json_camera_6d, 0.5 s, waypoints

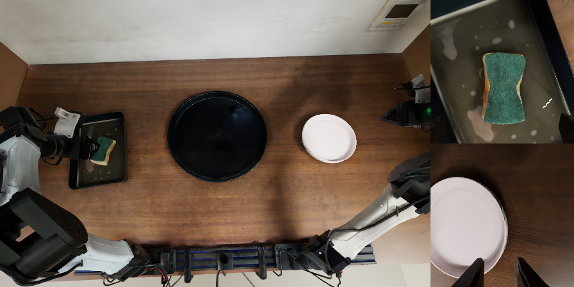R 526 -75 707, -31 5 95, 95 3 30, 25. L -408 4 723, 10 -3 99, 98 15 -10, 84. Camera 794, 0 -36 -93
{"right": {"position": [0.526, -0.075, 0.707], "rotation": [0.013, -0.998, 0.055, 0.952, 0.029, 0.304], "gripper": 0.025}, "left": {"position": [-0.408, 0.004, 0.723], "rotation": [0.142, -0.989, -0.040, 0.984, 0.146, -0.099], "gripper": 0.084}}

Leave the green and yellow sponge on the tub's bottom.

{"right": {"position": [0.520, -0.082, 0.701], "rotation": [0.038, -0.999, 0.017, 0.936, 0.042, 0.351], "gripper": 0.026}, "left": {"position": [-0.406, -0.015, 0.706], "rotation": [0.162, -0.980, -0.116, 0.982, 0.172, -0.082], "gripper": 0.084}}
